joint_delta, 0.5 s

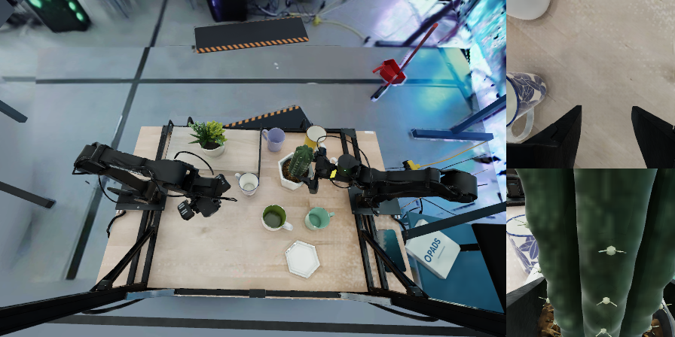R joints -21 56 10 28 -2 -3, 106 -166 150, 31 90 -32, 95 -31 5, 79. L joints -11 80 70 -62 0 42, -58 167 183, -6 -29 -96, -59 78 -20, 35. Camera -253 20 932, 41 0 -91, 2 -100 0

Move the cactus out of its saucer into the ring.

R502355485372501499501 L500500500500500500501
